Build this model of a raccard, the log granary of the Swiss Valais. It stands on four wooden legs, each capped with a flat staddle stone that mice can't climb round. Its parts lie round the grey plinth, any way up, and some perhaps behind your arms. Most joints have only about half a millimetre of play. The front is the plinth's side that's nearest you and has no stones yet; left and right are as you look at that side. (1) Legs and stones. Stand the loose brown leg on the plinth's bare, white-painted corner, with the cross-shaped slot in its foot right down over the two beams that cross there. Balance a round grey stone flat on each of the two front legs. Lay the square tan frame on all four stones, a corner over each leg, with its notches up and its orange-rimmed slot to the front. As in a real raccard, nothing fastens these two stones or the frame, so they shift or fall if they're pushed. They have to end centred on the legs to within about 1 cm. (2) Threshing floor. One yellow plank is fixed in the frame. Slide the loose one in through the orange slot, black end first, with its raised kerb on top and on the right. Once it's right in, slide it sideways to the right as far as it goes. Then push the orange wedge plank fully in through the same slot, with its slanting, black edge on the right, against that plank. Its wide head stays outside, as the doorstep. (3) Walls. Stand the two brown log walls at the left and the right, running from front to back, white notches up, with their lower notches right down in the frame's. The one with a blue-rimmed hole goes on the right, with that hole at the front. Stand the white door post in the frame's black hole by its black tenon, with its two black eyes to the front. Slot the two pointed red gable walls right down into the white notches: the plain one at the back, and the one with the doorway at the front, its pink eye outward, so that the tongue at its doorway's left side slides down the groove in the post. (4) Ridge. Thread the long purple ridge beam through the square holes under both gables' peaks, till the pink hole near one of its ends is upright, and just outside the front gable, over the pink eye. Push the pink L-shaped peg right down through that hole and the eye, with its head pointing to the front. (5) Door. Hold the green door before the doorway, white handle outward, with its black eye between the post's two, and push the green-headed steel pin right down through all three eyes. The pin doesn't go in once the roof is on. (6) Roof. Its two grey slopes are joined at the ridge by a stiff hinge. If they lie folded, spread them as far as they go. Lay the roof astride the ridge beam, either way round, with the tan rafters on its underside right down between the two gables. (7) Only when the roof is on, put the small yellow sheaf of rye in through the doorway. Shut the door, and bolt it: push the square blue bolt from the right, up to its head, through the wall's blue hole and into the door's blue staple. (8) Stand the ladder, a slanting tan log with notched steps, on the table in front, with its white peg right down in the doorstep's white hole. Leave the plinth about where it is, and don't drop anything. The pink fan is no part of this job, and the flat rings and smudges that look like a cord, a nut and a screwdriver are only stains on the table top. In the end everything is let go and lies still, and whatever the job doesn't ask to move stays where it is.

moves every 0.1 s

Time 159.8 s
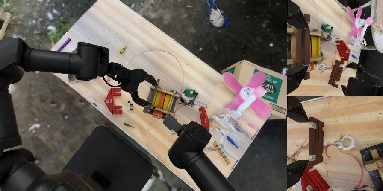C581 R560722225520597483565500576091e559611174 L516703280567571478468500405087e391633289

L501507501
L501507500
L501506500
L501503500
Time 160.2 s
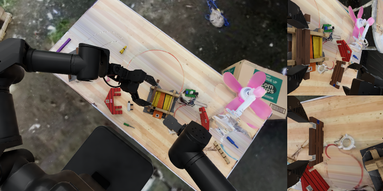C581 R560722225520597483565500576091e559611174 L515706280567571478469500405087e391635289

hold
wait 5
L500501500
L500502500
L499505500
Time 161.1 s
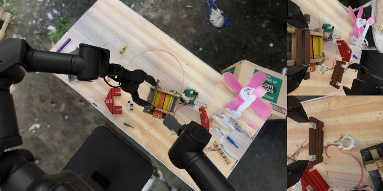C581 R560722225520597483565500576091e559611174 L516706280568570478468501405087e392635289

L499506500
L499506500
L500504500
L500504500
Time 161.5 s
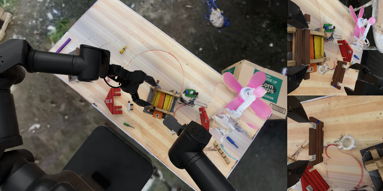C581 R560722225520597483565500576091e559611174 L515708280568570478468501405087e392636289

L500504500
L500505500
L500505500
L500505500
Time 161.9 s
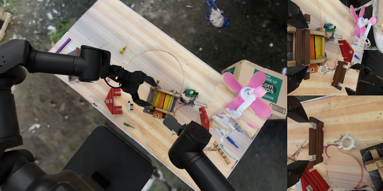C581 R560722225520597483565500576091e559611174 L516710280568570478468501405087e392636289

L500504500
L500504500
L500504500
L500505500
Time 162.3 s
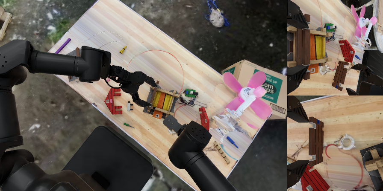C581 R560722225520597483565500576091e559611174 L516711280568570478468501405087e392637289

L500505500
L499504500
L499503500
L500503500
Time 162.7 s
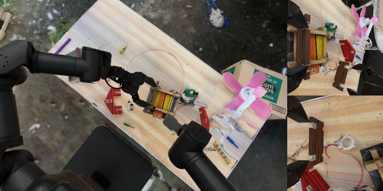C581 R560722225520597483565500576091e559611174 L516713280568570478468501405087e393638289

L500503500
L499503500
L500500500
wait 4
L500500500500500500521
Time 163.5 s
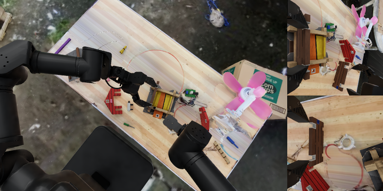C581 R560722225520597483565500576091e559611174 L516713280568570478468501405088e393638289

L500500500500500500521
L500500500500500500518
L500500500500500500509
hold
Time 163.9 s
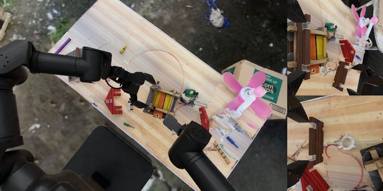C581 R560722225520597483565500576091e559611174 L516713280568570478468501405108e393638289

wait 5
L499499500
L497498501
L495495502
L493492503
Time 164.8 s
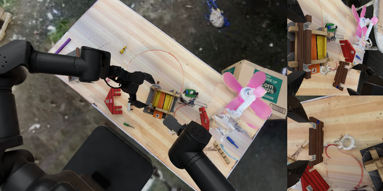C581 R560722225520597483565500576091e559611174 L515712280567570478468500405108e392637289

L492490503
L491489503
R501509498 L485486504499500500500
R503519496 L479483506498500501500
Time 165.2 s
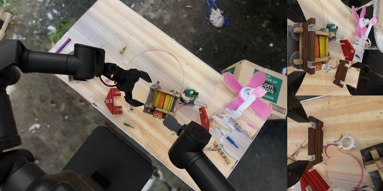C581 R560724225520597483565500576091e559613174 L509707281567571477468499405108e386635288

R504525494 L472484507495499503500
R504525493 L468487505492499505500
R503519494 L473491505494500505500
R503515496 L473492505494500505500
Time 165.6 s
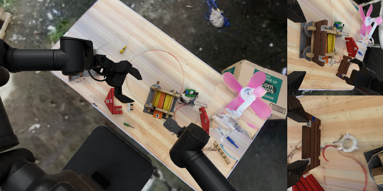C581 R561732223519597483565500576091e561618174 L499703283563572471469489406108e379633286

R503512498 L471492504492499506500
R502510497 L474493506493498505500
R501506499 L479494505495499504500
R501502499 L482495504496499503500
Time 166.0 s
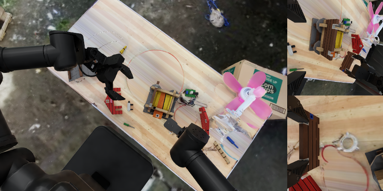C581 R562735222520597483565500576091e561620175 L487701284557574463471476407108e374632284

R501502499 L486496504497499502500
R500502499 L489497503497499502500
R500502499 L491498503
R500502499500501500460 L493498502499500501500
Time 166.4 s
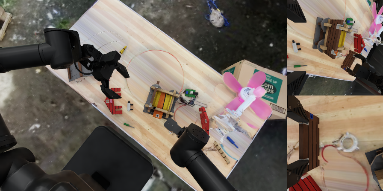C581 R562735222520597483565500576089e561620175 L483700285555574461472472408108e372632283

R500502499500501500460 L492498502498500501500
R500500499500500500460 L492497502
R500499500500500500460 L492498503499499501500
R500499500500500500460 L493498501
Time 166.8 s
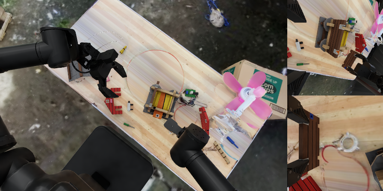C581 R562736222519597483565500576088e561620174 L480699285554574460473470408108e370632283

L496499500
hold
hold
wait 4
R500489501
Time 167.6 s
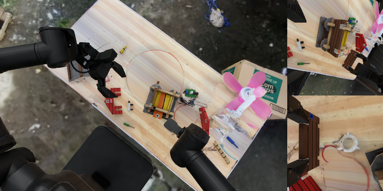C581 R562735222519597483565501576088e561619175 L479699285554574460473470408108e370632282

R500479502
R502467517497495500490
R503460529494490500490
R508458542493487498490
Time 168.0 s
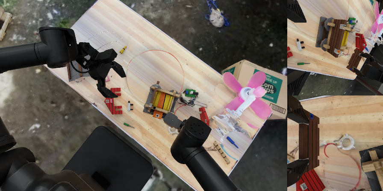C581 R562722229519595478558507581088e556610179 L479699285554574460473470408108e370632282

R509463544491486498490
R506465546491486498490
R504466546492486499490e478501527
R498473541496489500490e486507519
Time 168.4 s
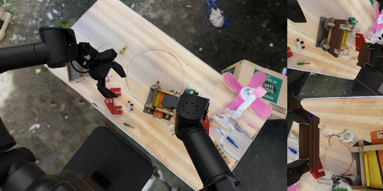C581 R563707247526592470540518590088e545606191 L479699285554574460473470408108e370632282

R489483534500493501490
R486486529500493501490
R481488526503495501490
R475491524507498502490e500505502
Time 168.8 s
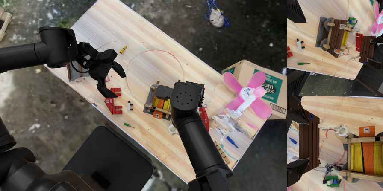C581 R557701258527593475533516593088e541606195 L479699285554574460473470408108e370632282

R472492521508499502490e503507500
R469495520508500503490
R469496520508500502490
R471496517508500501490
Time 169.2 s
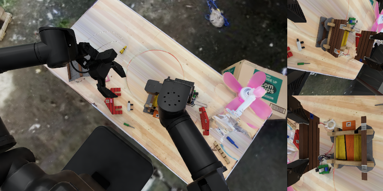C581 R546698267525596486534505594088e541608196 L479699285554574460473470408108e370632282

R480498511505500501490e501508502
R486504509502499501490e502514504
R488511509502499501490
R489511509
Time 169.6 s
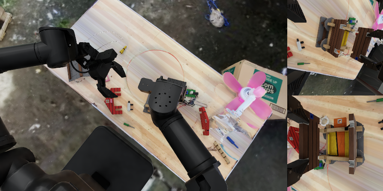C581 R541699270524596490533501594088e541611197 L479699285554574460473470408108e370632282

R492507507501499501490
R496507504
R498508502
R499509501e504513501
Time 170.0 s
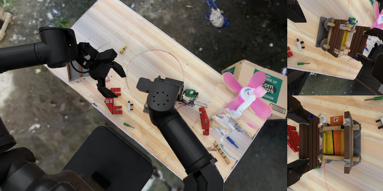C581 R539702272524597491532501595088e540613199 L479699285554574460473470408108e370632282

R499509501e505515501
R497510500
R498508500
R499504501
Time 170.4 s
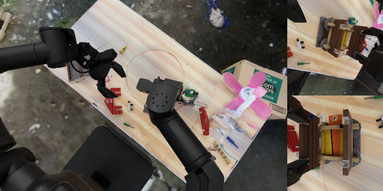C581 R539705272524597491532501595088e541617199 L479699285554574460473470408108e370632282

R500502501
hold
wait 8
R500500500501500499490
R501500499
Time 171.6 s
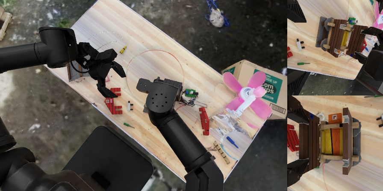C581 R539705272524597492532500595088e541617199 L479699285554574460473470408108e370632282

R501503498
R502505499
R501506499
R501506499e502510501
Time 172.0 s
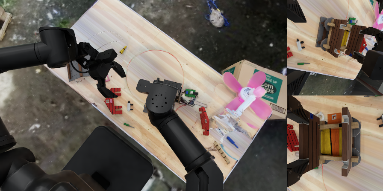C581 R539707272524597492532500595088e541618199 L479699285554574460473470408108e370632282

R501505499e502511500
R499505498
R499504499
R500504499
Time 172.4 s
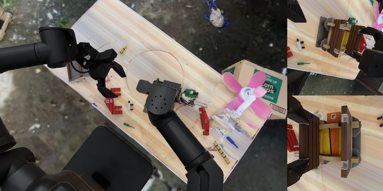C581 R539709272525597492532500595088e542621199 L479699285554574460473470408108e370632282

R501505499
R501505499
R501504499
R501504499e502510500
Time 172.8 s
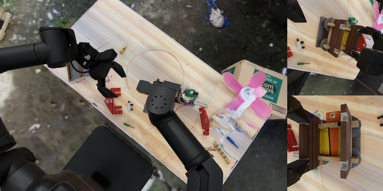C581 R539710272524597492532500595088e542622199 L479699285554574460473470408108e370632282

R501505499e502511500
R499507498
R500500500
hold
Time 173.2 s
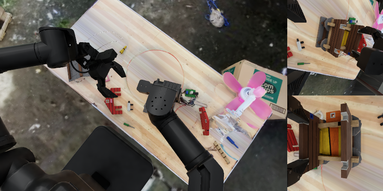C581 R539710272524597492532499595088e543624199 L479699285554574460473470408108e370632282

hold
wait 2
R501499499
R501497499
R501496499
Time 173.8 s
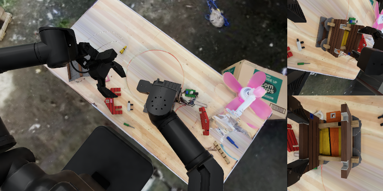C581 R539710272525597492532500595088e543624199 L479699285554574460473470408108e370632282

R502495499
R501496499
R501498499
hold
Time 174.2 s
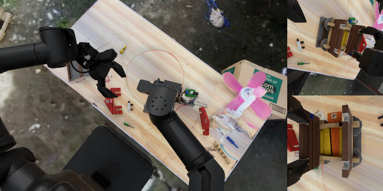C581 R540709272525597492532500595088e543623199 L479699285554574460473470408108e370632282

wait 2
R500500500
R500501499
R501503499
R501505500
R500505500
R500505499
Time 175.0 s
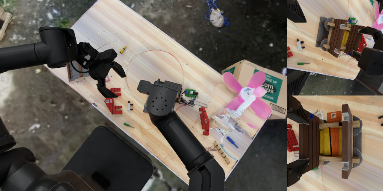C581 R540710272524597492532500595088e543624199 L479699285554574460473470408108e370632282

R500505500
R500505500e501510500
R500505500e502511500
R499507499
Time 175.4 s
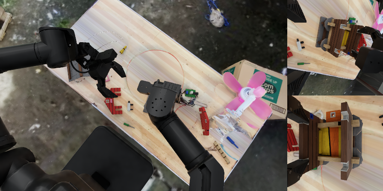C581 R540711272525597492532499595088e543626199 L479699285554574460473470408108e370632282

R499506499
R499504500
R499503500
R499503500
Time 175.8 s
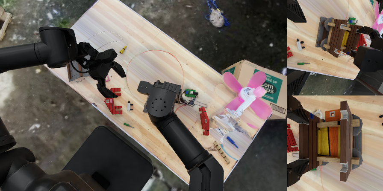C581 R540713272525597492532500595088e544627199 L479699285554574460473470408108e370632282

R499503500
R499503500
R500500500
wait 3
R500500500500500500520
R500500500500500500520
R500500500500500500518
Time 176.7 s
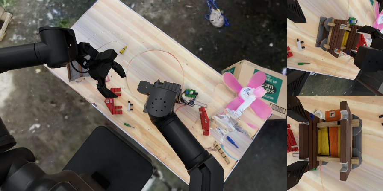C581 R540712272525597492532500595098e544627199 L479699285554574460473470408108e370632282

R500501500500500500512
R500502499500500500506
hold
hold
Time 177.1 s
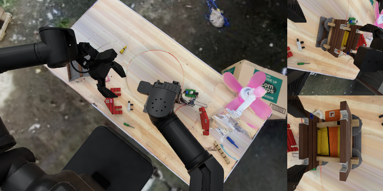C581 R540713272524597492532500595107e544627198 L479699285554574460473470408108e370632282

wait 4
R500498500
R499496501
R499493501
R498490502
R496486502
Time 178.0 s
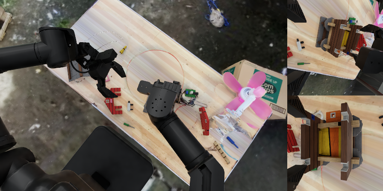C581 R540711271525597492532500595107e544626198 L479699285554574460473470408108e370632282

R495484503
R487480502501495499500
R480476500501490498500
R476481498501485498460
